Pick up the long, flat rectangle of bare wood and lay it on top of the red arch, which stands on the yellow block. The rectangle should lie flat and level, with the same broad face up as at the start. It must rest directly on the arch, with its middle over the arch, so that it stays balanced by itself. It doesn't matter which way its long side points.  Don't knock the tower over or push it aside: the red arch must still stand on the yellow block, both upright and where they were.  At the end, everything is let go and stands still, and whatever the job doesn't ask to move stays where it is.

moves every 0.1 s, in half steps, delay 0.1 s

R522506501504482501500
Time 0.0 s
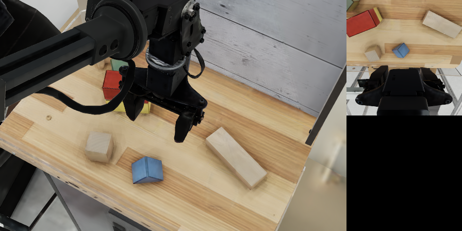C561 R494624318491598482411500545051

R539516494504466501500
R557526495508450499500
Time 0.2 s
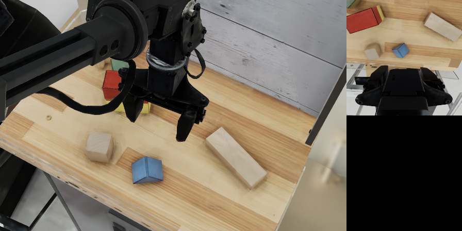C561 R497625318492598483405498532051

R566534492510438502500
R566538492512436504500
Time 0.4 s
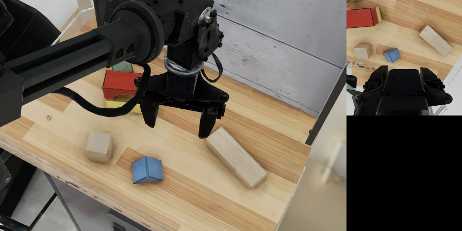C561 R503628319496599487400497507051

R564540494512438504500
R558548493512438504500
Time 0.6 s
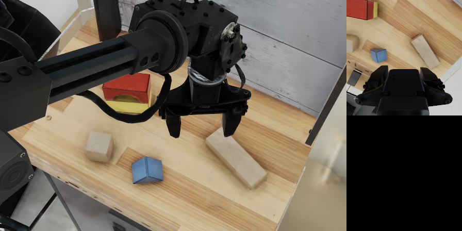C561 R510631319499600491402498481051

R554556492512436504500
R534558487507450505500
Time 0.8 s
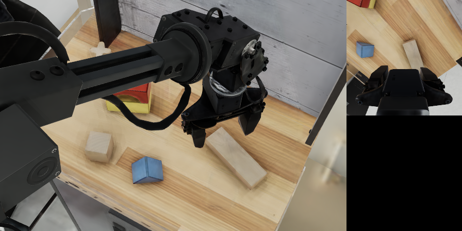C561 R516636319501600496411499455051

R515556484505462507500
R500540486503476507500
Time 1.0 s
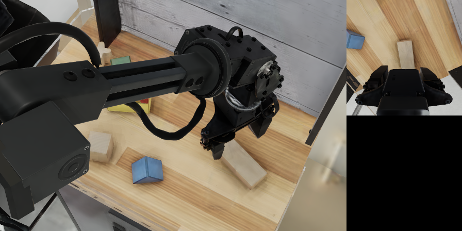C561 R519640320501600500419501441051

R496530487501488506500
R496516489
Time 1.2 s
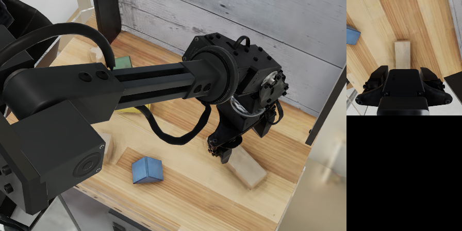C561 R520641320502600502423503436051

R492514489497502506500
R492510489497502506500
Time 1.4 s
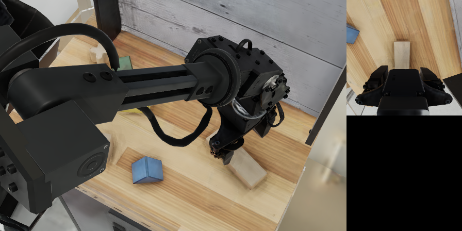C561 R520642320502600502423503436051

R492510489497504504500
R492510489497504504500
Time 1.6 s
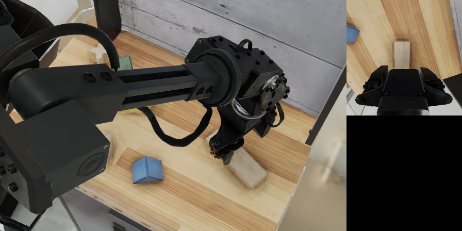C561 R520642320502600502423503436051

R492510489497504506500
R495506493
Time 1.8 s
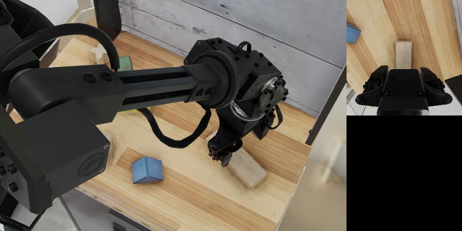C561 R520643319501600501423502436051

R497504495
R496502497
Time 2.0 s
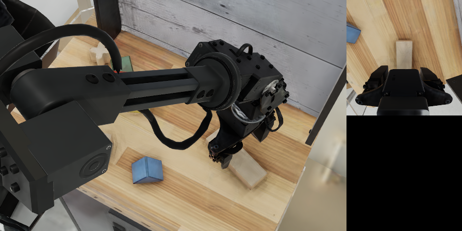C561 R520643319500600501423501436051

hold
hold
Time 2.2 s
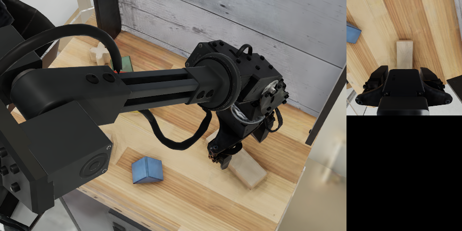C561 R519643319500600501423501436051

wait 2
R500512502
R497522506500498498500
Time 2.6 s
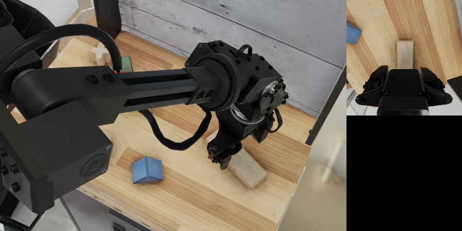C561 R519644319499600501423500437051

R497524508
R495520507
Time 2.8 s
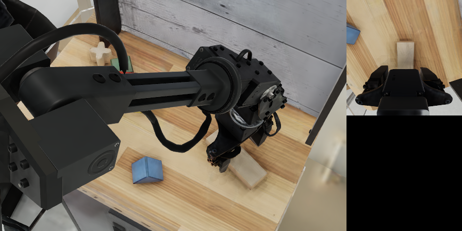C561 R519646318500600501423500437051

R497512506
R497512506
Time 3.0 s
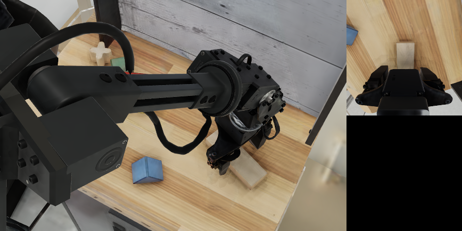C561 R519648318500600501423500437051

R497514506
R497516506
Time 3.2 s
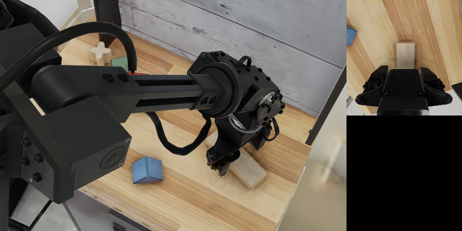C561 R519649319500600501423500437051

R497516508
R495510507500498500467
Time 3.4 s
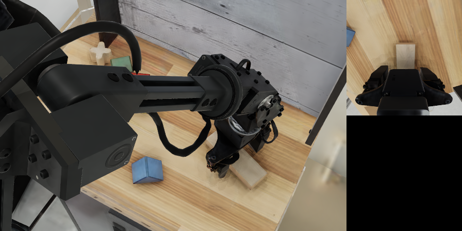C561 R519650319500600501423500437051

R495504505500498500467
R499498506502498498480
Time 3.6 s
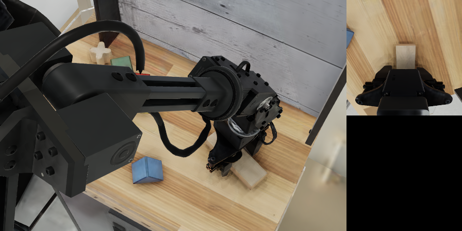C561 R519651319499600500423500437028

R499498506502498498491
R497500506500498498491
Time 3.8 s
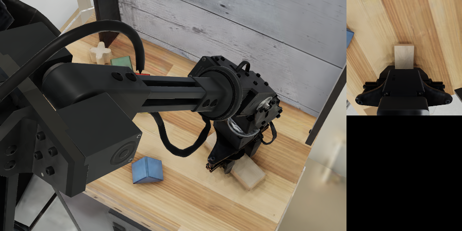C561 R519651319499600501423500437028

R499500506500500498491
R499500504
R499498504
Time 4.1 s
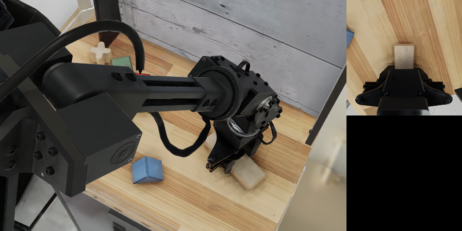C561 R519651319500600501423500437028

hold
hold
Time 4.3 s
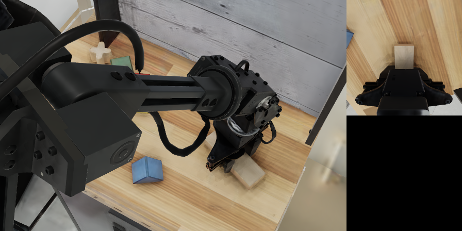C561 R519651319500600501423501436028

hold
hold
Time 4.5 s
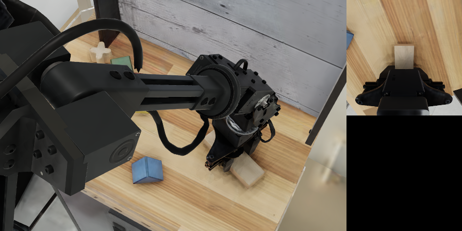C561 R519651319500600501423501436028

hold
R499464506
R500430510501500496490
R474408526
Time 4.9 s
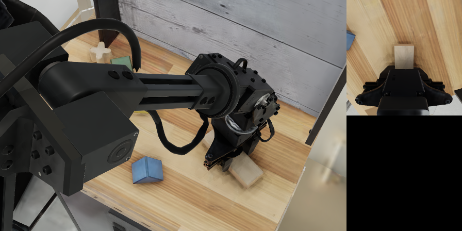C561 R517647319499600500422499437028

R449400539
R425418555503494496490
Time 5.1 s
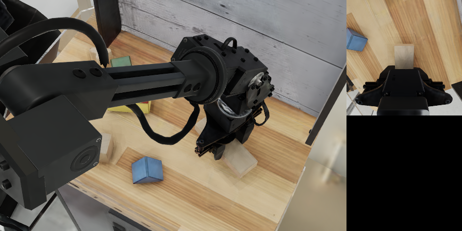C561 R512638322499600499421499438028

R413436563503494496490
R401458565500494498490
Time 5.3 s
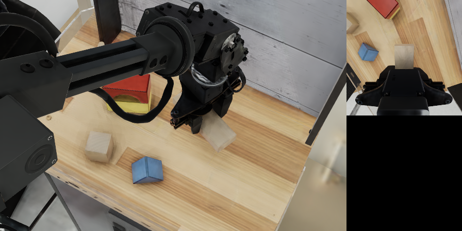C561 R503632328499600500421499439028

R398472567500494498490
R412492557500492498490
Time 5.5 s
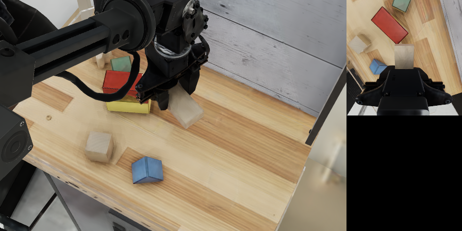C561 R493630334499600500421500439028

R429504550500492498490
R457514528
